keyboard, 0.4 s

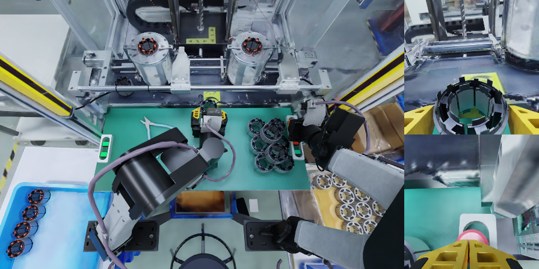R 316 577 254, -4 70 71, 100 6 1, 0. L 24 558 285, 3 8 100, 100 5 -3, 59. Camera 591, 0 94 34, 100 0 0

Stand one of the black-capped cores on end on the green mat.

R> d1 L> d1 x41
